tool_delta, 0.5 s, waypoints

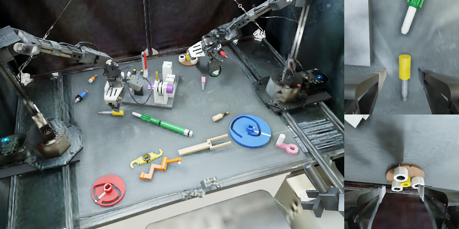R 110 800 1097, -26 81 53, -89 1 -45, 56. L -216 812 784, 9 100 -1, -9 0 -100, 46. Camera 864, 0 74 67, 100 0 0

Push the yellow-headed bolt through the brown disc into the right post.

R508500510500501501501 L500500501500500500501
